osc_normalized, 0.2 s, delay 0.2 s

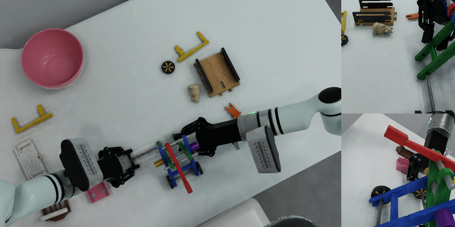R 293 -59 47, 30 86 -42, 84 -3 54, 24. L 315 65 21, 1 -71 -71, -100 2 -4, 32. Camera 171 35 949, 21 -11 -97, -47 -88 0

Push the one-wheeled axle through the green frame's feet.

[0.002, 0.007, -0.001, 0.000, 0.000, 0.000, 0.21, 0.000, 0.000, 0.000, 0.000, 0.000, 0.000, 1.00]
